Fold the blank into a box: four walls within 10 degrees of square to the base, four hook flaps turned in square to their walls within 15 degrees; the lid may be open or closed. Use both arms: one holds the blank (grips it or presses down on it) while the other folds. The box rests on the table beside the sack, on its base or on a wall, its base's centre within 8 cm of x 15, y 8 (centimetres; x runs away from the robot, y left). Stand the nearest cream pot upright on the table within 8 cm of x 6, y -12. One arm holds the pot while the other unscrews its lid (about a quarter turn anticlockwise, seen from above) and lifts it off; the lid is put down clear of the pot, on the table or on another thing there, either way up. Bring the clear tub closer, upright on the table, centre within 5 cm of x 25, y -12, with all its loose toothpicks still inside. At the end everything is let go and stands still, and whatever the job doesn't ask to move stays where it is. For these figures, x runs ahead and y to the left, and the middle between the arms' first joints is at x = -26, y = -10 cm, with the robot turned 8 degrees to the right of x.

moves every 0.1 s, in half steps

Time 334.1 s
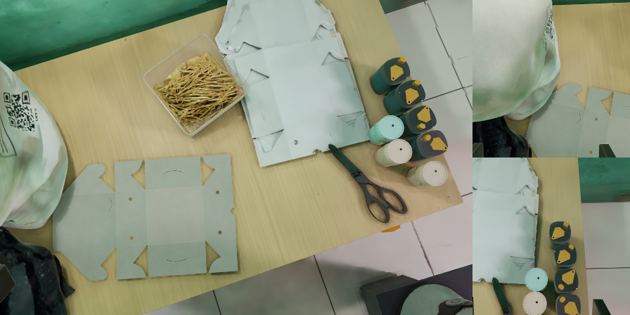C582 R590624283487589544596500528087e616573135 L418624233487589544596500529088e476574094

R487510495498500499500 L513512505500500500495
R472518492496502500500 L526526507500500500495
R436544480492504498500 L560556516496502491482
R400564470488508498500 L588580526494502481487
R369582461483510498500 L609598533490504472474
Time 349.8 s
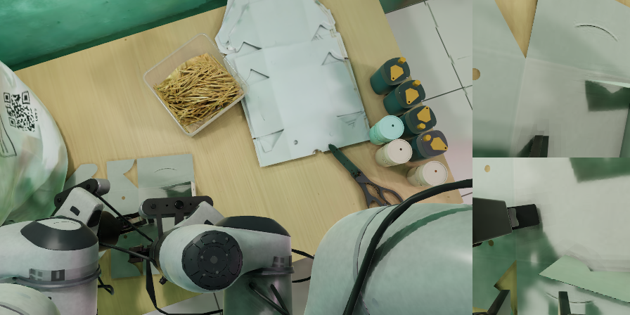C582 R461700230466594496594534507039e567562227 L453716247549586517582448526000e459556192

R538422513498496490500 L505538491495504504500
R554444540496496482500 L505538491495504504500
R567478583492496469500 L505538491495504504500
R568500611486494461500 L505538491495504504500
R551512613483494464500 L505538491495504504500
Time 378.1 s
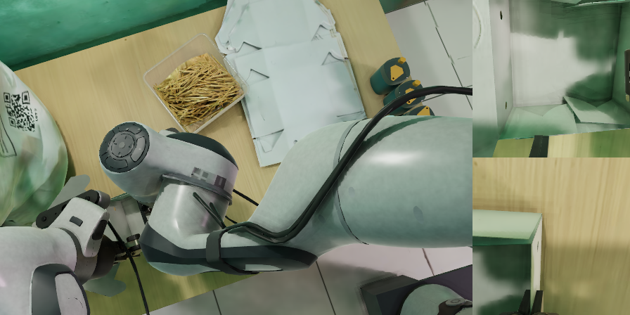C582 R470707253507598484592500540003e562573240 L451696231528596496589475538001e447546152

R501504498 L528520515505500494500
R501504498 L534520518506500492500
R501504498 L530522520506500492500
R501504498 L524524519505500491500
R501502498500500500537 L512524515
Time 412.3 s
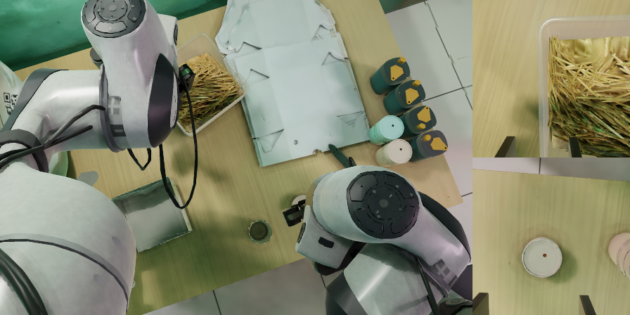C582 R536688253498600504407500462070e602546189 L466687301500600500579500561044e466560198

R497504505
R497504505
R495504504
R496504503
R495504502
R495504502
R495504502
R495504504
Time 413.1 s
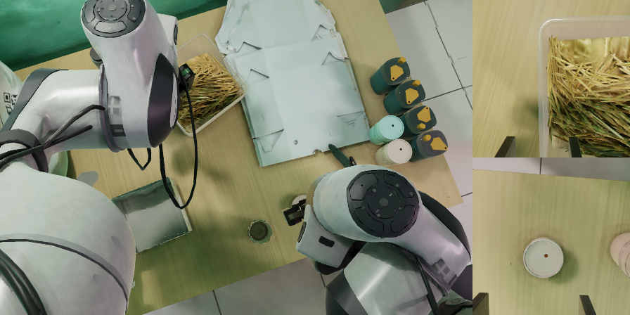C582 R536688254499600503407500462070e602546190 L466687301500600500579500561044e466560198

R494502503
R495502504
R496500503
hold
hold
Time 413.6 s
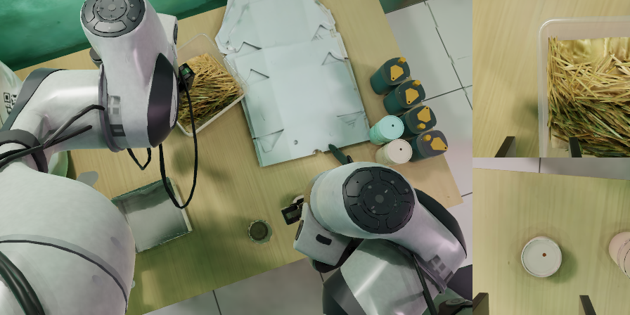C582 R536688254499600503407500462070e601546191 L466687302500600500579500561044e466560198

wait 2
L499518497
L499534497
L499556497500500500494
L497576501500498500494
L498576504499498502493
L497570505
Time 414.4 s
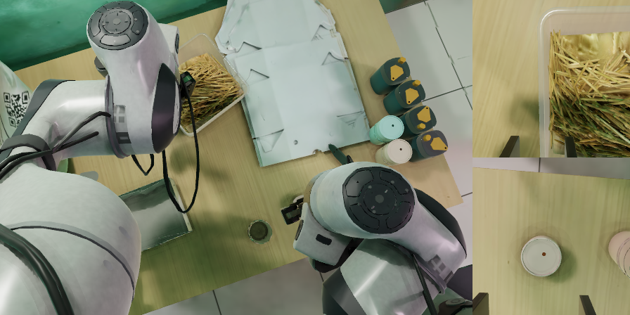C582 R536688254499600503407500462070e601546191 L466694300501600500579500561038e466562200

L498554508
L500540509
L499526511
L499518511
L499514511502500501463
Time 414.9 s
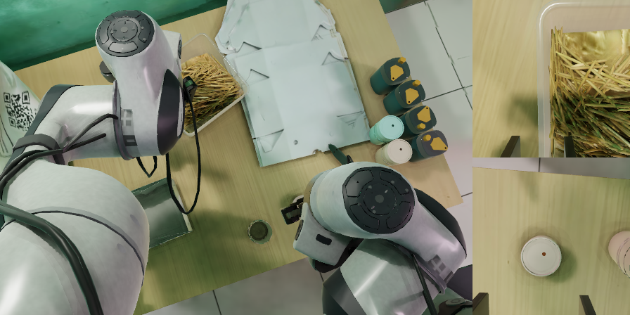C582 R536688254499600503407500462070e601546191 L466698300500600499579500562037e467564203

L499512511502500501463
L499514511502500501464
L498514508500500500481
L499514506
L499514506
L499504506
L499494506
L496484503500504500498
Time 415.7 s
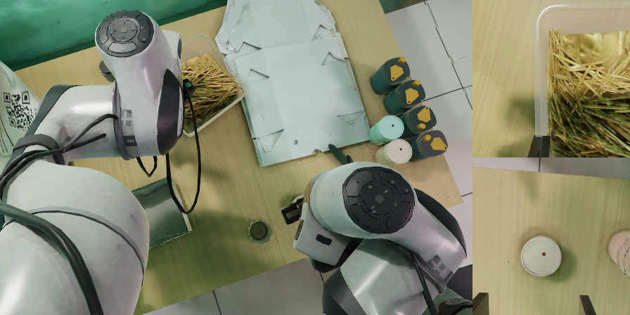C582 R536688254499600503407500462070e601546191 L466698300500600500579500561002e467564202

L495474497
L487470477500514500498
L479468458500522500498
L475468431500532500498
L474468407500536500498
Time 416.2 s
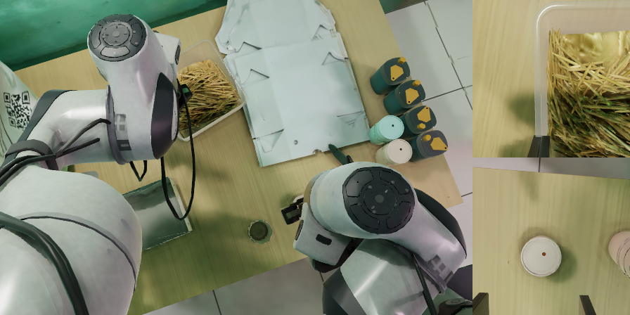C582 R536688254499600503407500462070e601546191 L464698297501600499586500552002e466562201

L487470396502530501498
L499472394504524502498
L509476405503516504498
L514480417503510504498
L513484437503508504498
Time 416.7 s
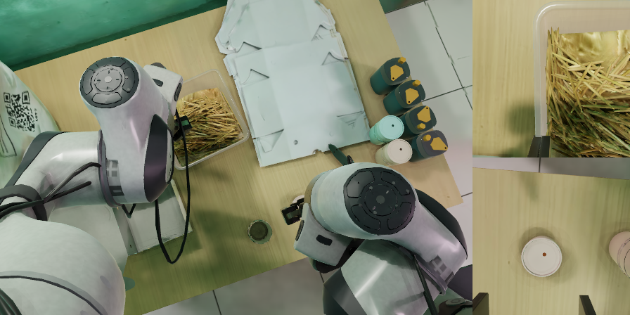C582 R536688254499600503407500462070e601546190 L465698283502600499591499542002e463557192

L509488453503506504498
L504492466502504505498
L500496475502504505498
L498500478502504505498
L498504478502504505498
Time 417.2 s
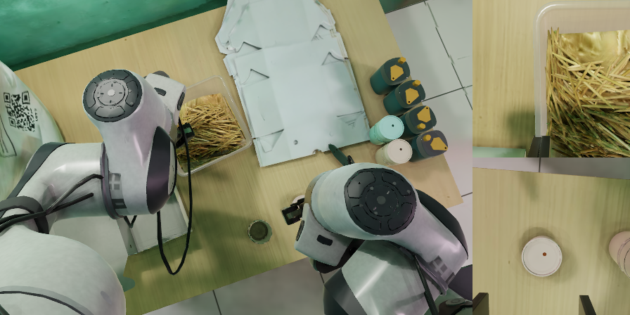C582 R536688254499600503407500462070e601546190 L466698281503600499591498542002e463555191

L498508478502504505498
L498512478502504505498
L498512478502504505498
L498512478499504506498
L498510478499504506520
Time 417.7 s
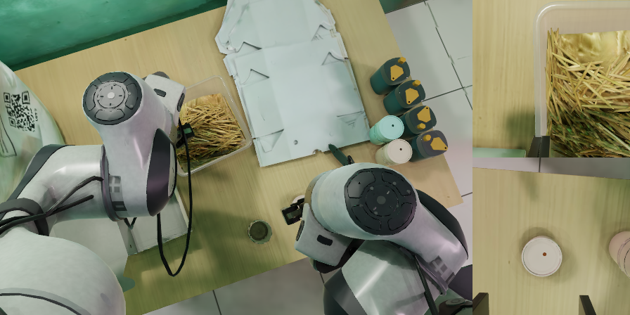C582 R536688254499600503407500462070e601546190 L466698281503600500591498542002e463555190

L498510478499504506520
L498510478499504506520
L498506483499502506507
L497486489
L497468496
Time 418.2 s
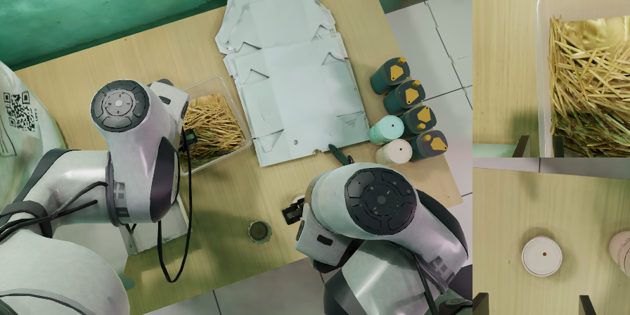C582 R536688254499600503407500462070e601546190 L466700278501600499592500540022e463555189

L498428499
L496394498
L496374495
L496366495
L495388493
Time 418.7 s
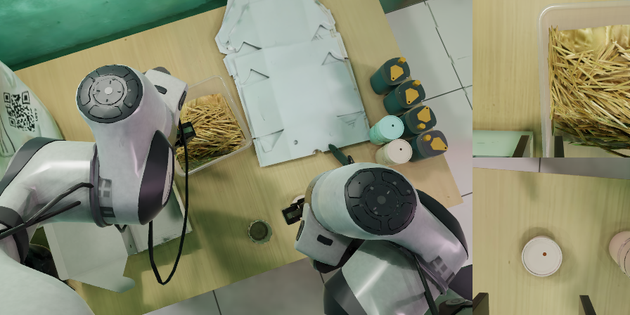C582 R536688254499600503407500462070e601546190 L466686279500600501592500539022e461551182

L495416493
L497448494
L496470495
L496482495
L495484497
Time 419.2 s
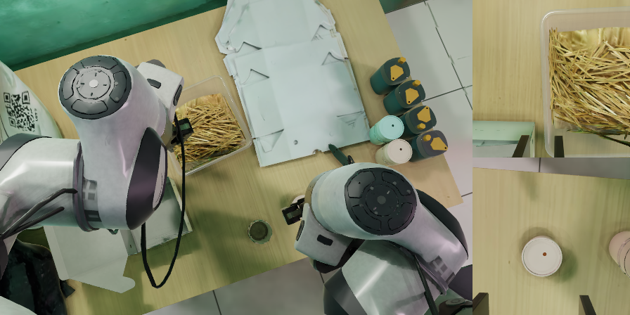C582 R536688254499600503407500462070e601546190 L466679279501600501592499539022e459549177

L495484497
L496484500
L497486501
L500490500
L501494498
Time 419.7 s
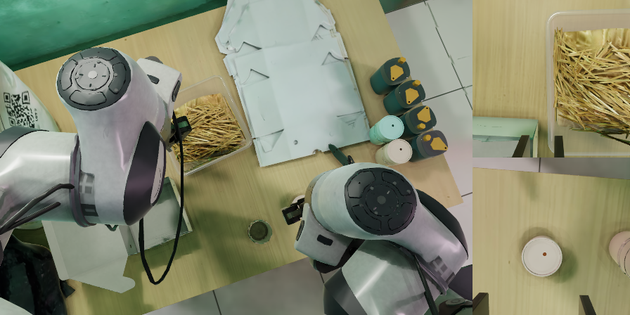C582 R536688254499600503407500462070e601546190 L465677279500600499591501541022e459549176

hold
hold
hold
hold
hold
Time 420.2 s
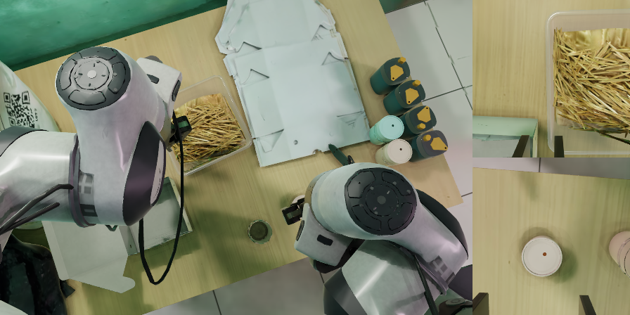C582 R536688254499600503407500462070e601546190 L466677279500600499591500541022e459549176

hold
hold
hold
hold
hold
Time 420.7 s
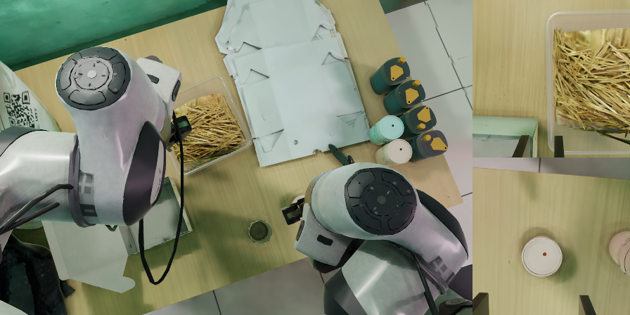C582 R536688254499600503407500462070e601546190 L466677279500600499591500541022e459549176

hold
hold
hold
hold
hold
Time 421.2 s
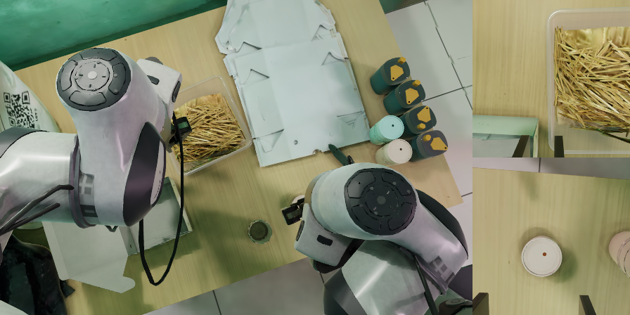C582 R536688254499600503407500462070e601546190 L465677278500600499591501541022e459549176

done
